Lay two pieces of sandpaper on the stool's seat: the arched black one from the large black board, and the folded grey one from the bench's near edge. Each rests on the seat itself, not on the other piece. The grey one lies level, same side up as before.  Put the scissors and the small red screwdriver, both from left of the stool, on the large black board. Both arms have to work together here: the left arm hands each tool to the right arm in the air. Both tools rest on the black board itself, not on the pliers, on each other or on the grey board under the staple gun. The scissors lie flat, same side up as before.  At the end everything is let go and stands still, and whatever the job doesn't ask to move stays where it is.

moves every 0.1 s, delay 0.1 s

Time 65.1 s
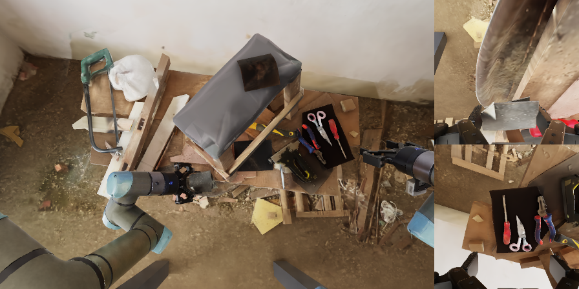C575 R619696305483585550403495475088 L482739281570571512494489599070

L489496490
L493497494
L493497494
L494497494
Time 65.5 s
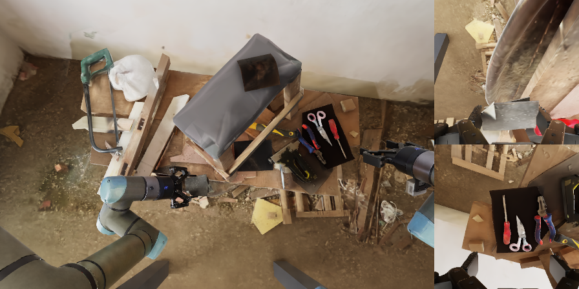C575 R619696305483585550403495475088 L479738278570571512494489599070

L493497493
L494497494
L494497495
L493496494
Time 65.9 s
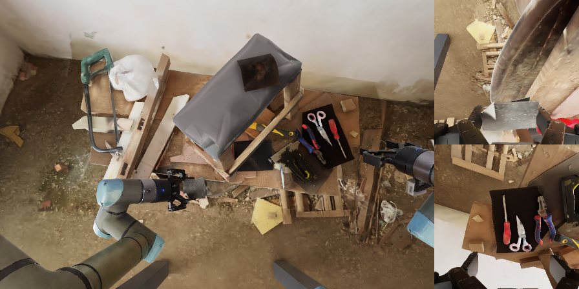C575 R619696305483585550403495475088 L477737276570571512494489599070

L495497496
L494494495
L494492494
L493488493
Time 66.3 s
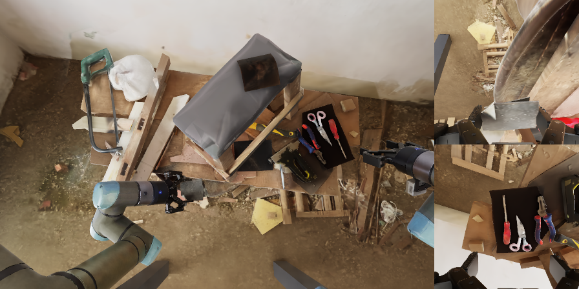C575 R619696305483585550403495475088 L475736274570571512494489599070

L494488494
L495489496
L496491497
L498495499
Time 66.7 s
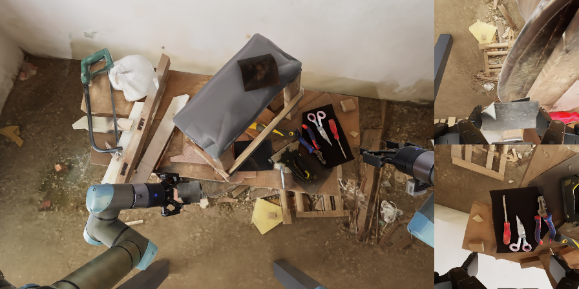C575 R619696305483585550403495475088 L473732272570571512494489599070

L499498500
hold
hold
L499496502
L498483509499497499490
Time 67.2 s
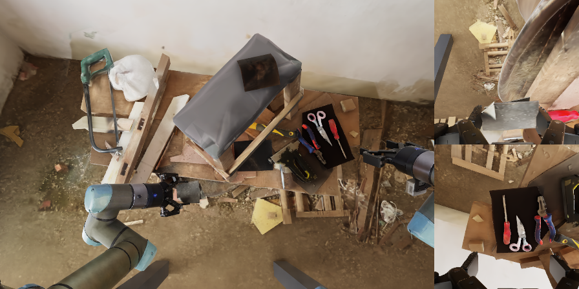C575 R619696305483585550403495475088 L473731272570571512494489599070

L497464518498493499490
L494444526498489499490
L489428528498487500490
L483415526497485499490
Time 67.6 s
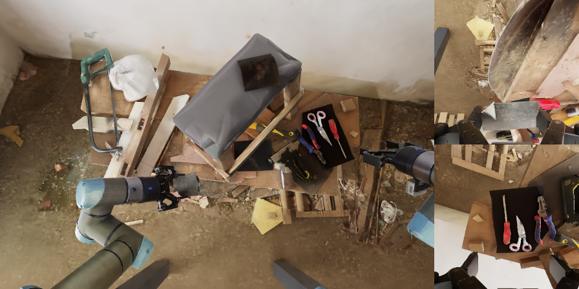C575 R619696305483585550403495475088 L471717278569571517485492598070

L478406519497483498490
L472402510497483498490
L468404500498484498490
L466411493498485497490
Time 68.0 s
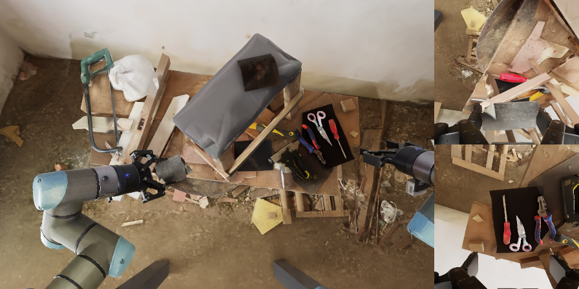C575 R619696305483585550403495475088 L463684284565570528465496594070

L468425487498487497490
L473442486498490498490
L483463489499494499490
L492483495500497500490
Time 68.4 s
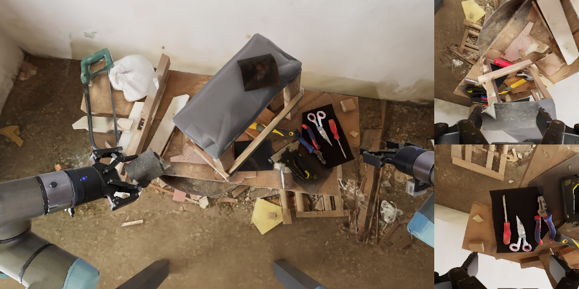C575 R619696305483585550403495475088 L452659279563569535451499587070

L498495499
hold
hold
hold
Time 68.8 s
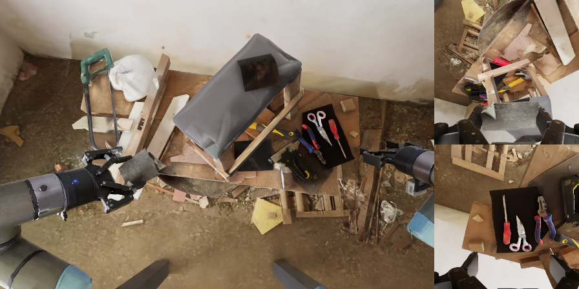C575 R619696305483585550403495475088 L451656279562569537450499586070

hold
L505499507
L520498523499498500490
L542497545498495500490
L564500562498493500490
L580505570498492500490
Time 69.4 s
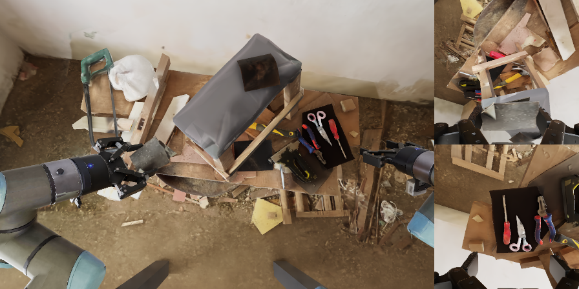C575 R619696305483585550403495475088 L460655289561570538447500585070

L589512568498492499490
L589516559498492498490
L576518545499494498490
L551514527500496499490
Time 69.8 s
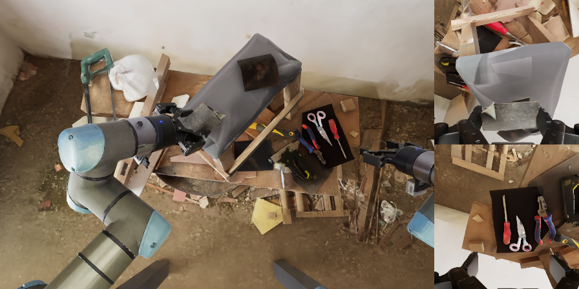C575 R619696305483585550403495475088 L491659312558570542439503579070

L524508512
L506503503
hold
hold
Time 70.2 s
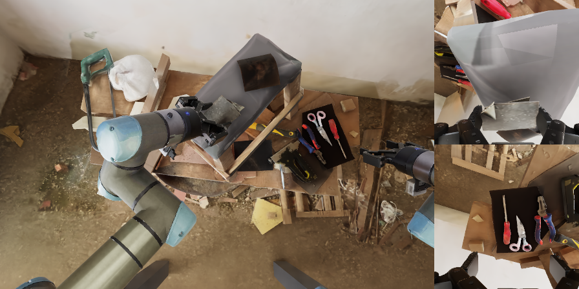C575 R619696305483585550403495475088 L501662317557569544437503577070

hold
L500503500
L500506500
L500509500
L499511500
L499510500
L499509500
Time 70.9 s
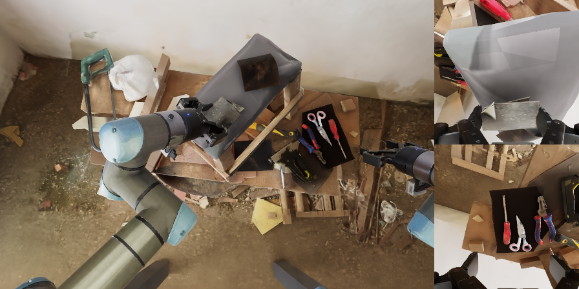C575 R619696305483585550403495475088 L501664317557569544437503577070

L499507500500500500517
L499505500500500500517
L499503500499500500517
L500502500499500500514
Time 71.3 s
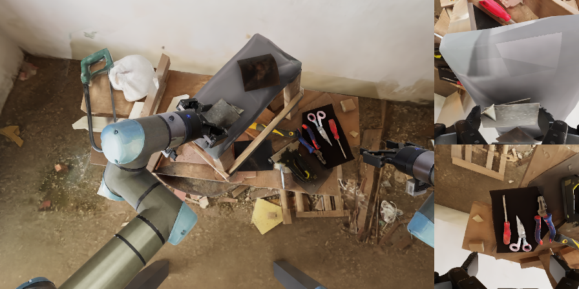C575 R619696305483585550403495475088 L501666317557569544437503577080

hold
hold
L500498500
L500495500
L500491500
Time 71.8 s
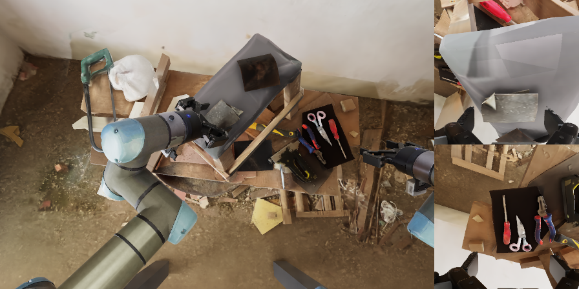C575 R619696305483585550403495475088 L501666317557570543437504577087

L500488500
L500487500
L500487500
L500488500
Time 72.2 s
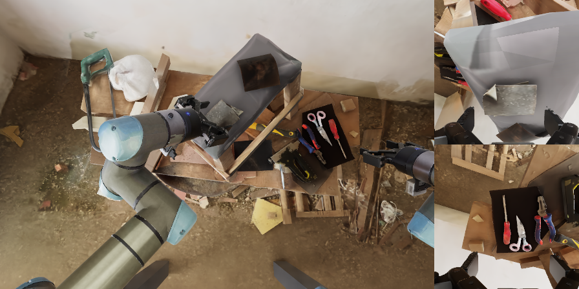C575 R619696305483585550403495475088 L501663317557570543437504577087

L500490499
L500494499
L500496500
hold
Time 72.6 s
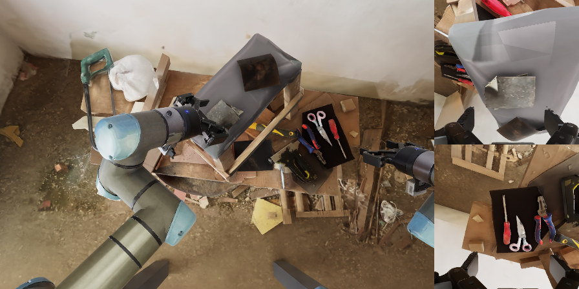C575 R619696305483585550403495475088 L500660317557570543437504577087

hold
hold
hold
L493494494
L476481477
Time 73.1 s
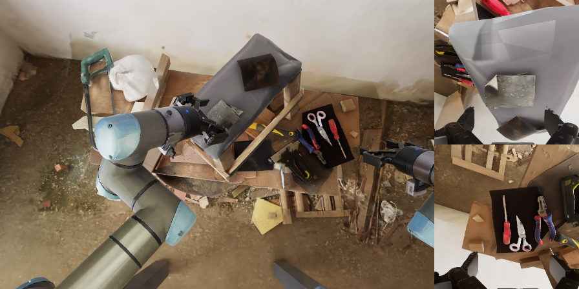C575 R619696305483585550403495475088 L500660317557570544437504577087

L454467455
L437461438
L433465432
L440476438
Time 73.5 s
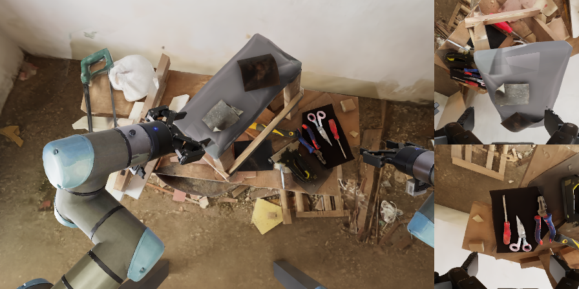C575 R619696305483585550403495475088 L484649301557569544437504577087

L459487456
L481496479
L495500495
L500502500
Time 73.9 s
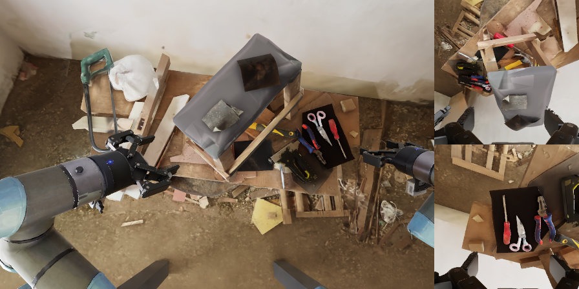C575 R619696305483585550403495475088 L471643287557569544437504577087

L500502500
hold
hold
hold
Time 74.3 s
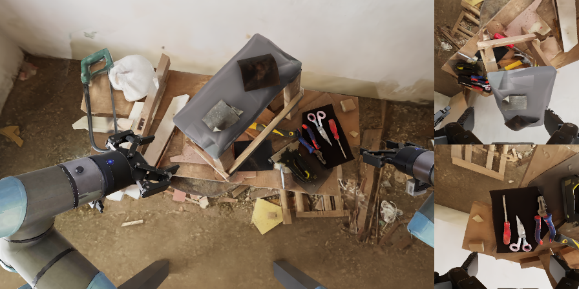C575 R619696305483585550403495475088 L471643287557569544437504577087

hold
hold
hold
hold
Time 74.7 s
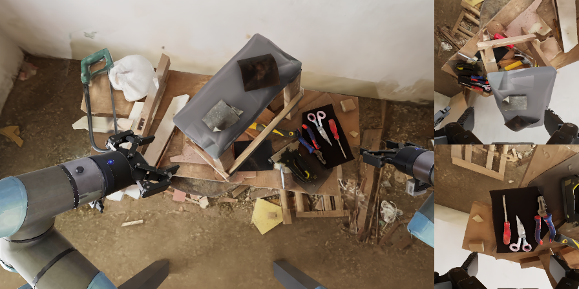C575 R619696305483585550403495475088 L471644287557569544437504577087

hold
hold
hold
hold
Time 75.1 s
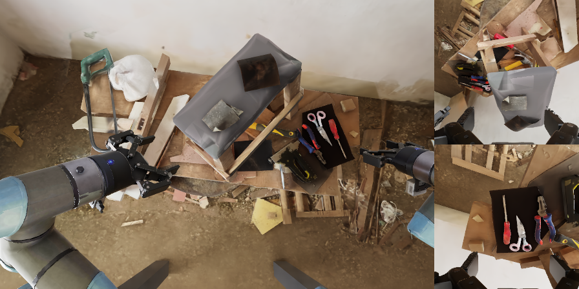C575 R619696305483585550403495475088 L471644287557569544437504577087

done
